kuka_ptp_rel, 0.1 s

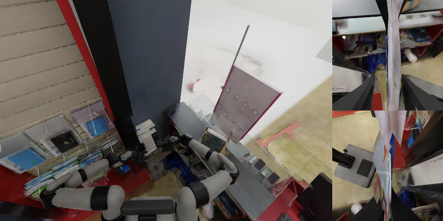R joints -57 54 -60 -110 20 14 -67, 397 -35 160, -21 55 -81, 93 36 0, 3. L joints -54 80 -69 -134 50 13 -22, 361 70 183, 28 -75 -60, -93 -36 1, 39. Camera -83 -63 1159, 66 0 -76, 0 -100 0

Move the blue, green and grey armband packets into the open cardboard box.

R: PTP_REL {A1 -0.03, A2 0.10, A3 0.23, A4 0.17, A5 0.04, A6 -0.30, A7 -0.15}
R: GRIP(0.0)
L: PTP_REL {A1 0.00, A2 0.00, A3 0.00, A4 0.00, A5 0.00, A6 -0.08, A7 0.00}
L: GRIP(40.5)
